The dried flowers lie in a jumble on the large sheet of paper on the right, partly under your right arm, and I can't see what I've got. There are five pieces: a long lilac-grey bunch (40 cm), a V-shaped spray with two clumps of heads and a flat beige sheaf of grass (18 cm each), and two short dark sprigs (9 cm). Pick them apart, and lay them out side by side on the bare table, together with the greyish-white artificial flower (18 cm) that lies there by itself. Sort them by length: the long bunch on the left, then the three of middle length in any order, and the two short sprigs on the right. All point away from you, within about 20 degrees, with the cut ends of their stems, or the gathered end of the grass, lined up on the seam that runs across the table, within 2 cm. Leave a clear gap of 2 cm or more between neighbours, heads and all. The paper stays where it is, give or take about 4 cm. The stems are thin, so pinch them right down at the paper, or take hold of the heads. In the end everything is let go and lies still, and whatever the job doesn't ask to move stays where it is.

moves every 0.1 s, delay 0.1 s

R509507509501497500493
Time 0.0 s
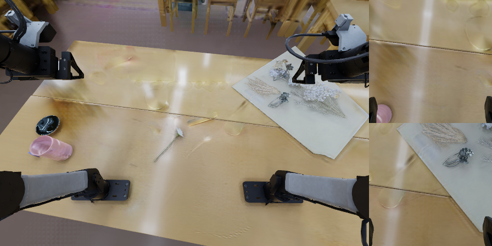C563 R589585322500590544600500499098 L414584328504589545600498496098

R519514519502495500493
R526521527503492500500
R527523533504490501492
R525521535506488501492
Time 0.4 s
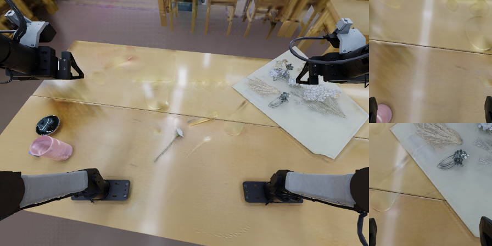C563 R597592327499590543600500502089 L414584328504589545600498496098

R523518536508487501500
R523518536508487501493
R524519536508486501493
R524519535508487501500
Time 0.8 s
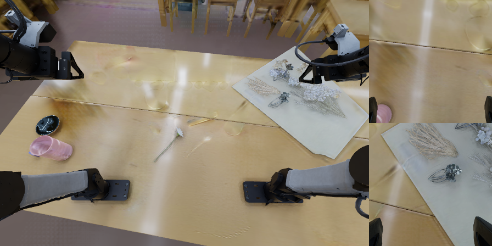C563 R606599336494589546599501511078 L414584328504589545600498496098

R525519535508487501492
R524517535508488501492
R524516535508488501500
R526512536509488501493
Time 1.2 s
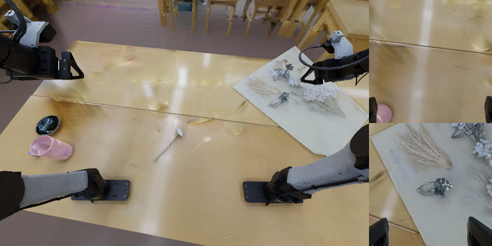C563 R614607344489588547598502519071 L414584328504589545600498496098

R527510536510488501493
R526510536509489501500
R525512535509488502500
R524514534508488502500
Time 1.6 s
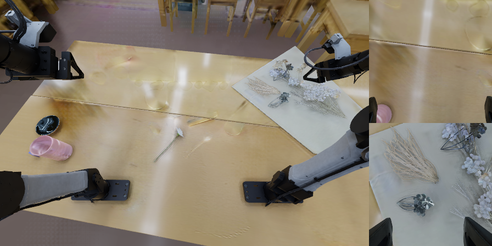C563 R624614355483585550596502529064 L414584328504589545600498496098

R525515533508488502500
R525515532507488503500
R523515530507488503500
R519514526506489504500
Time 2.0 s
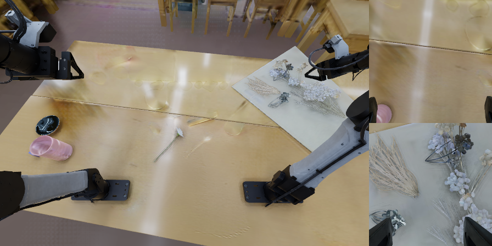C563 R635621365479582553593499538064 L414584328504589545600498496098

R511512517504491505500
R507509513504492504500
R505507510504493504500
R505507510504494504500
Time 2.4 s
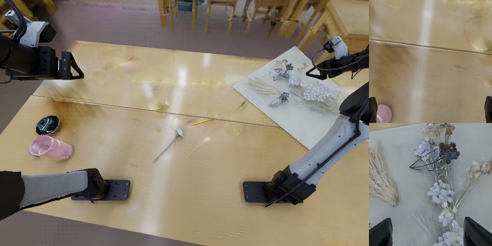C563 R639624371475580555590498543064 L414584328504589545600498496098

R505507509504495504500
R503508506503496504500
R502507505503496504500
R502505505503496504500
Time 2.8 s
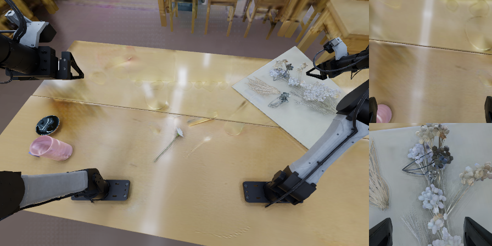C563 R642627374473578556588497547064 L414584328504589545600498496098

R502505506503497504500
R502506505502497504500
R500506503502497504500
R499504502501498504500
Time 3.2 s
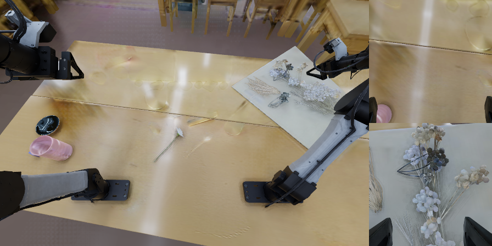C563 R644628375473577558587495548064 L414584328504589545600498496098

R497503500501498504500
R497502500501499504500
R497502500501499504500
R497502500501499504500
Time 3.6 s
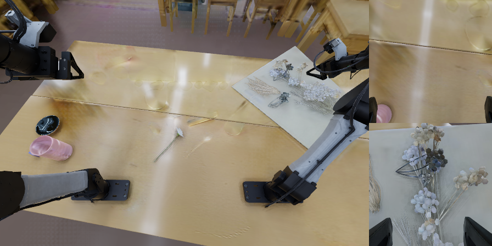C563 R644628376472577558587495549064 L414584328504589545600498496098

R498503499500499504500
R499503499500499503500
R499502499
hold
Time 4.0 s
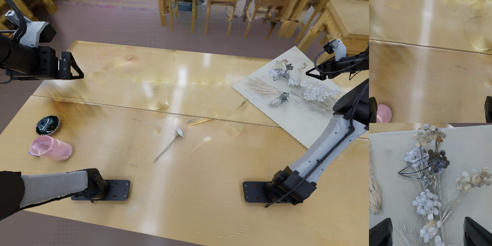C563 R644629376469575558587498550064 L414584328504589545600498496098

R499498500
R499498500
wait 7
R496504514500504501500
R493509528501508502500
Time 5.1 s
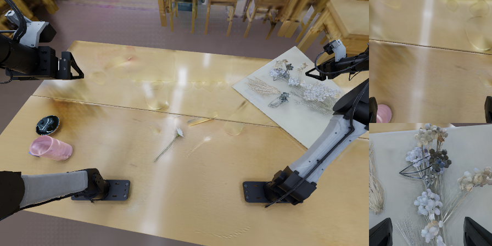C563 R644629376469575558587498550064 L414584328504589545600498496098

R494510529501509502500
R490517537500510502494
R491525540499512503494
R496527534498512503500
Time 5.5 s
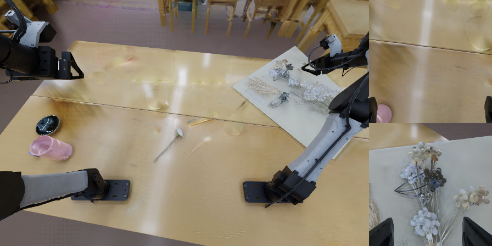C563 R640629385471573562590499544059 L414584328504589545600498496098

R498529534498512502500
R501523532500511501500
R503518531501510500500
R502519525501507499500
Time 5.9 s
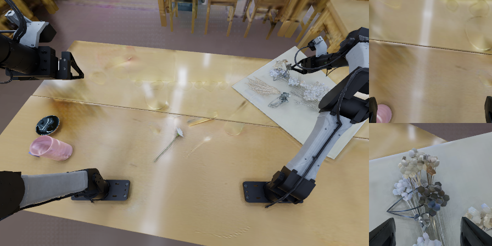C563 R637637393473573563593503536059 L414584328504589545600498496098

R502520520501505499500
R502520515500504498500
R503518513500504498500
R503517511500503498500
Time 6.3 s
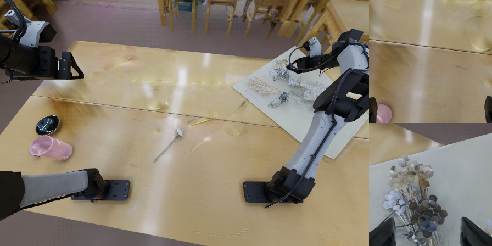C563 R637641397475573564594503534059 L414584328504589545600498496098

R502516511500502498500
R501517510
R501517510
R500515510500502498500
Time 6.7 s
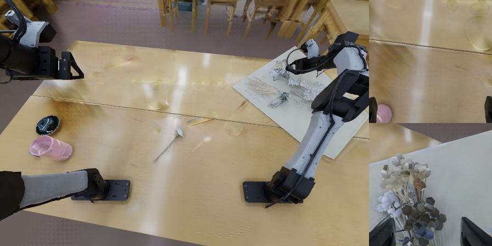C563 R637644398475573564594504533059 L414584328504589545600498496098

R501512509500502498500
R501511508500502498500
R502510507
R502509506
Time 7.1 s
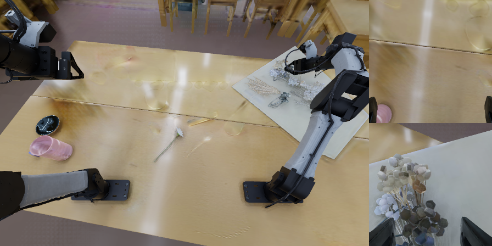C563 R637645399475573564594503533059 L414584328504589545600498496098

R502509506
R502509506
R501509505
R501505504
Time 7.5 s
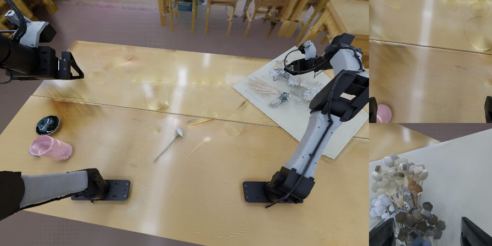C563 R637646399476573564595503533059 L414584328504589545600498496098

R501500502
R502496502
R501496501
R501497500
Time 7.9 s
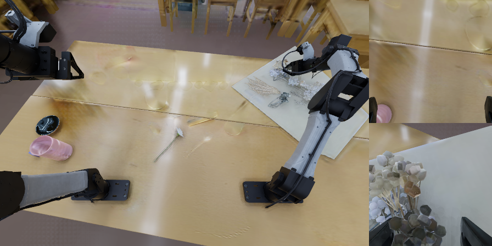C563 R637648400477573564595502532059 L414584328504589545600498496098

hold
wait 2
R497500498500500500493
R495500497500500500493
R495500497500500500460
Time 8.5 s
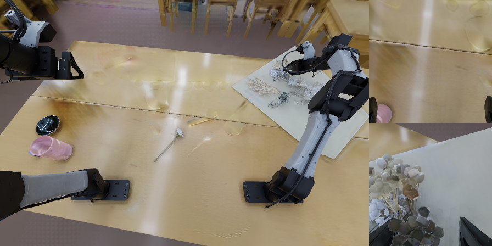C563 R637648400477573564595502532054 L414584328504589545600498496098

R496491499501500500460
R499480503504500498466
R499479503504500498479
R499479502503500498479
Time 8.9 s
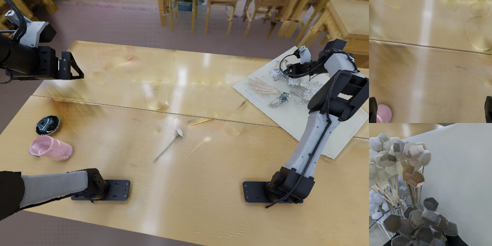C563 R637653399476574563595504531023 L414584328504589545600498496098

R498480501503500498479
R495478497503500498490
R493480493
R490485489
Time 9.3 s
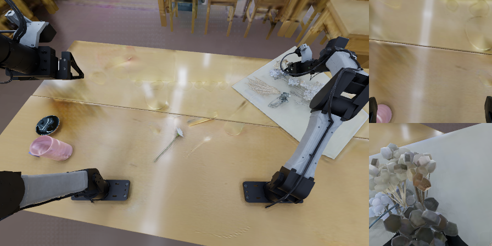C563 R635648398477574563595503531023 L414584328504589545600498496098

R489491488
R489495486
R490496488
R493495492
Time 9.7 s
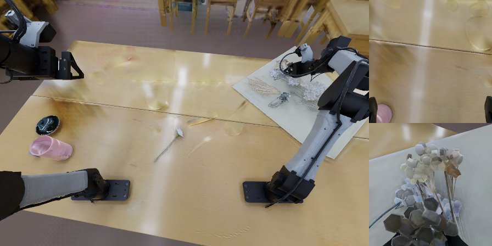C563 R630646392477574563595503532023 L414584328504589545600498496098

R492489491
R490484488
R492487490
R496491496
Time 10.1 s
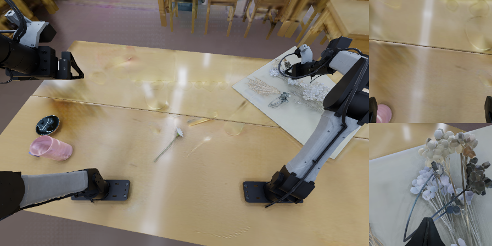C563 R627642388477573564595502532000 L414584328504589545600498496098

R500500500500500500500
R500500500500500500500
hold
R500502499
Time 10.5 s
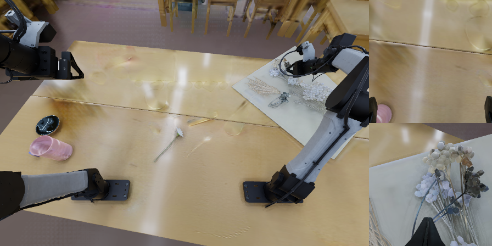C563 R627639389478572566595500532000 L414584328504589545600498496098

R500503499497507501514
R500503499495515501507
R500503499493521501506
R502501500493524501500
R505501501493526501500
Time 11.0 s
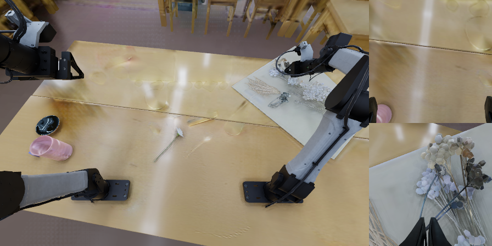C563 R625640389486576564598503518007 L414584328504589545600498496098

R508503499493528501500
R509505498492529501507
R509505497492529501507
R508505497492529501507
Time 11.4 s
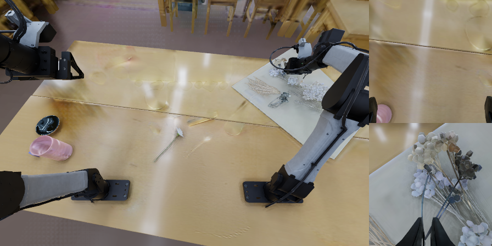C563 R625640389499580560600504496012 L414584328504589545600498496098

R509503496492529501500
R509501497492529500506
R510500498492529500500
R509506497491529500506
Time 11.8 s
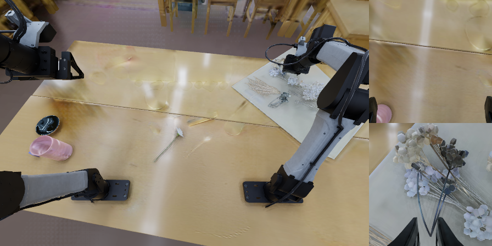C563 R625637389515583554595504468020 L414584328504589545600498496098

R508515494489530501500
R508526492488522502500
R507532489489515502500
R507530489490509501500
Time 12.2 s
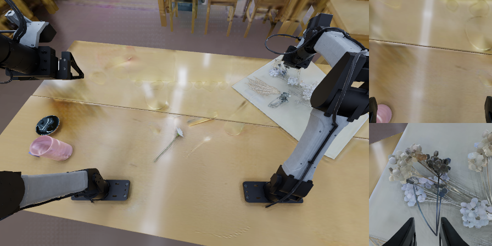C563 R625635390524585547586503449024 L414584328504589545600498496098

R507525492492505500500
R506523495494503500500
R506522497494502500500
R505519497495502500500
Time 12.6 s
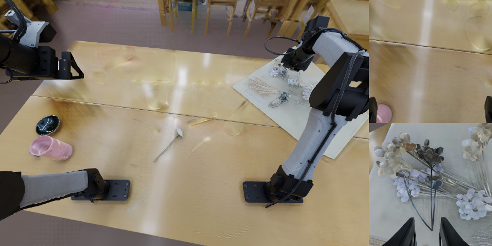C563 R626638388525587542584502446024 L414584328504589545600498496098

R504512498497501500500
R503503499
R502496501
R501496501
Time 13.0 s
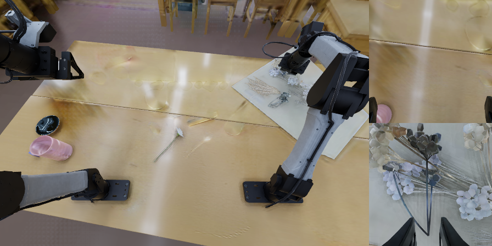C563 R626642388525589539584500445024 L414584328504589545600498496098

R501496501
R501496501
R500496501
R500496501
R500496501
R500497501
R500497501
R500497501
R500497500
R500498500
R500498500
R500498500
R500498500
hold
R500498500
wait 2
R500498500
R505503506498500501494
R508508511496500502494
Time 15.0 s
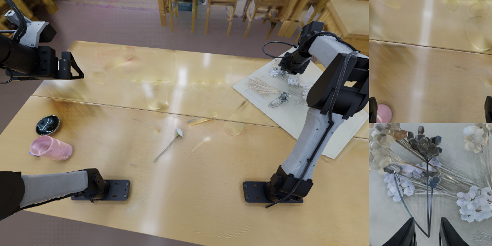C563 R626641388526588540584500445022 L414584328504589545600498496098

R511514514495500503500
R508530505492500504500
R503546495488500505500
R499546492488500504500
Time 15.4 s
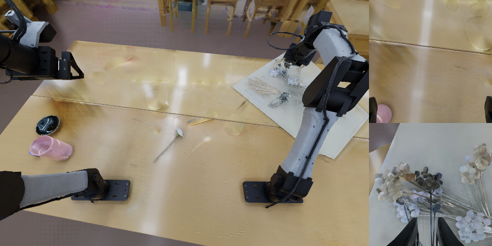C563 R630637394526587542583502445019 L414584328504589545600498496098

R499538497491500503500
R499530498494500502500
R500528499495500502500
R500530499495500502500
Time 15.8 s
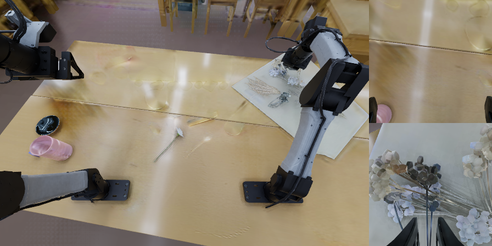C563 R631641394525588539583501445019 L414584328504589545600498496098

R501533501495500502500
R502534501495500502500
R501531501495500502500
R501527499495500502500
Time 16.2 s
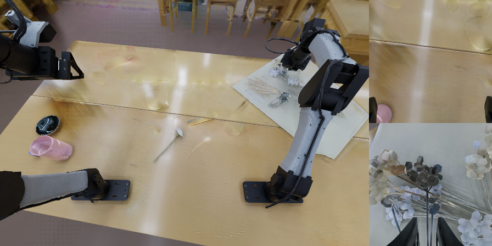C563 R631644395525589539583501445019 L414584328504589545600498496098

R500524499496500501500
R500523497496500502500
R500525496495500502500
R500524497495500502500
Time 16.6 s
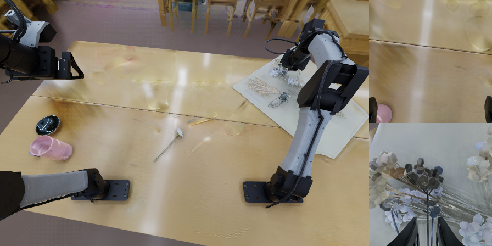C563 R631644395525589539583501445019 L414584328504589545600498496098

R499520497496500501500
R499509498
R499497499
R500494500
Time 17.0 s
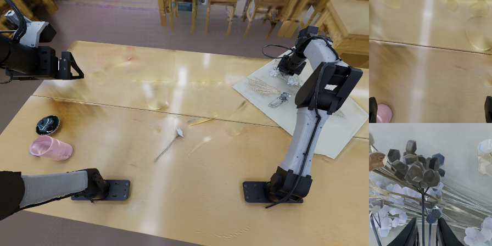C563 R631651394523591535583500445019 L414584328504589545600498496098

R500494500
R499494500
R499494500
R499495500
R500494500
R500494500
R500493501
R500493501
R500493501
R500494501
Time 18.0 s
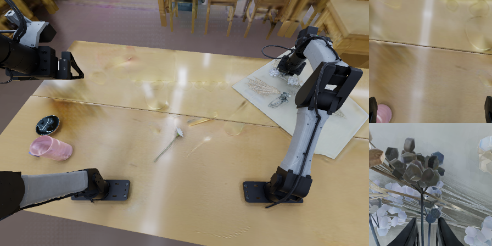C563 R631651394523591535583500445019 L414584328504589545600498496098

R500496501
hold
hold
hold
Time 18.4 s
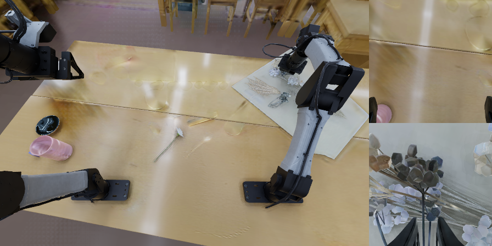C563 R631650394524591535583500445019 L414584328504589545600498496098

hold
R500504501
R499506502
R499506502500500500495
R500505501500500500495
R501505501500500500493
R501506501500500500494
R500505501500500500495
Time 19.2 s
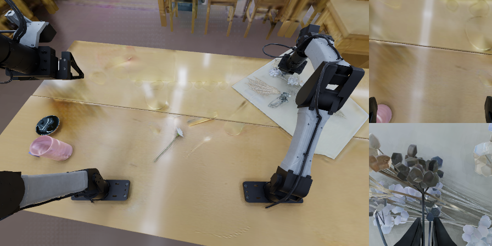C563 R631650394524590535583500445008 L414584328504589545600498496098

R500505501500500500495
R500505501
R501504501
R500504500
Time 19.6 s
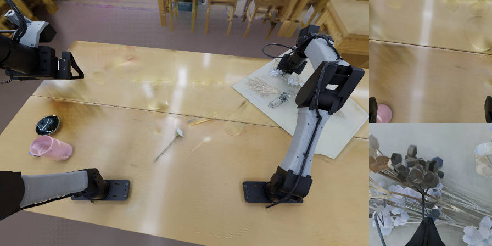C563 R631650395524590536583500445000 L414584328504589545600498496098

R500504500
R500504500
R500503500
R500503500
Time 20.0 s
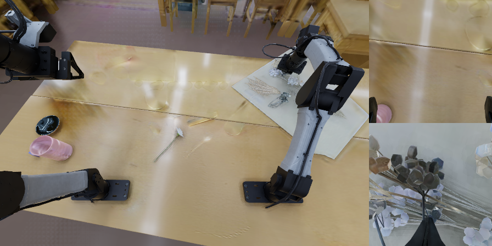C563 R631650395524590536583500445000 L414584328504589545600498496098

R500503500
R500503500
R500503500
R500503500
R500503500
R500502500
R500502500
R500502500
R500502499
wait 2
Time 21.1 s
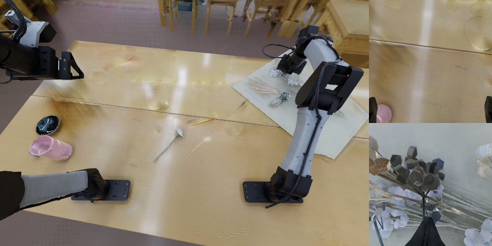C563 R631650395524590536583500445000 L414584328504589545600498496098

hold
R500501499499500500518
R500501499499500500518
R500500499500500500512
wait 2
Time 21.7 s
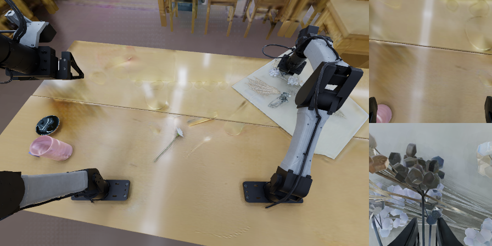C563 R631651395524591535583500445018 L414584328504589545600498496098

hold
R496488494
R493475488
R492470487503499507500
R494460492509499514500
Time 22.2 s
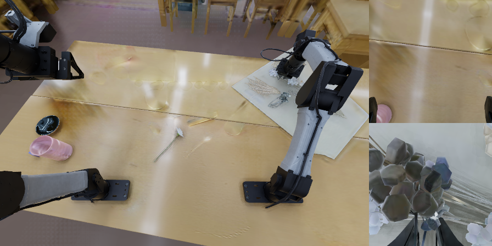C563 R629654390521593530584499445018 L414584328504589545600498496098

R494461496513498520507
R494471492512497524507
R494480491511497526508
R490482493512496527500
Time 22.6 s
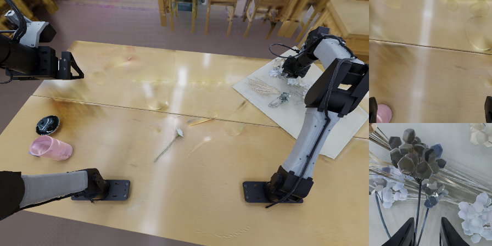C563 R629649388506593537583516446025 L414584328504589545600498496098

R486480496513495526506
R484475497513495525500
R486471501513496521500
R487469501513496520500
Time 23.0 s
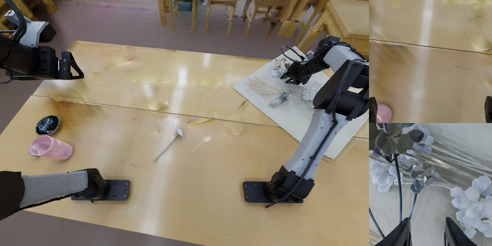C563 R628652384484589542576538448031 L414584328504589545600498496098

R488471499513496520500
R489473498512496519500
R491474499510497513500
R493473502509497508500
